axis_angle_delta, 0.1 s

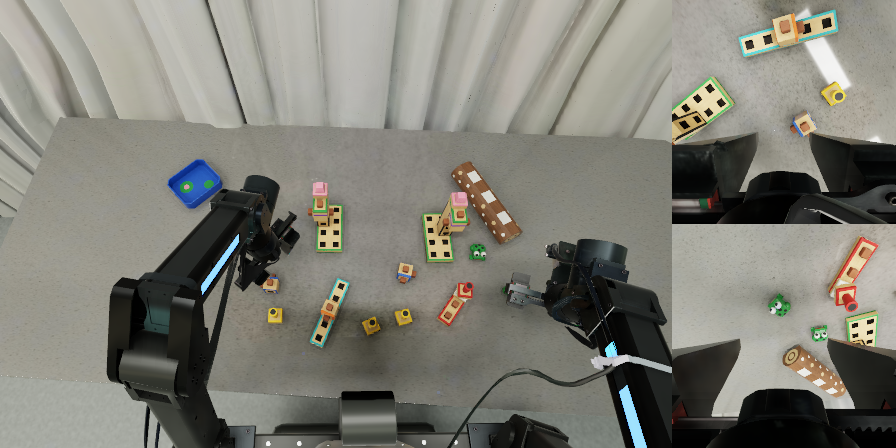R 246 -334 193, 28 -8 -96, 32 95 1, 79. L 345 163 150, 2 -11 -99, -79 60 -8, 51. Camera 55 30 936, 43 1 -90, -1 -100 -2

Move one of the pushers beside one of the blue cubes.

right position: 0.0 0.0 0.0; rotation: 0.71 -0.31 0.63 0.1; gripper: 7.9
left position: -1.9 1.4 -1.2; rotation: -0.23 0.17 0.96 10.9; gripper: 5.3
